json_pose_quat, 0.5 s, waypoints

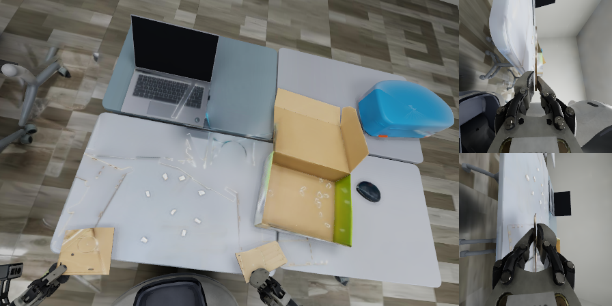R 220 -211 80, 74 62 -27, 40 -8 91, 3. L 278 316 31, 73 -69 -1, 1 -1 100, 3. Camera 301 2 852, 36 -20 -91, -7 -98 19
{"right": {"position": [0.220, -0.211, 0.080], "rotation": [0.162, 0.450, 0.657, 0.583], "gripper": 0.003}, "left": {"position": [0.278, 0.316, 0.031], "rotation": [0.646, 0.654, 0.281, 0.278], "gripper": 0.003}}

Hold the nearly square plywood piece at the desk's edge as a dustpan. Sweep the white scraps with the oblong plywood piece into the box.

{"right": {"position": [0.265, -0.197, 0.131], "rotation": [-0.103, 0.556, 0.652, 0.505], "gripper": 0.000}, "left": {"position": [0.279, 0.316, 0.032], "rotation": [0.647, 0.653, 0.279, 0.278], "gripper": 0.000}}
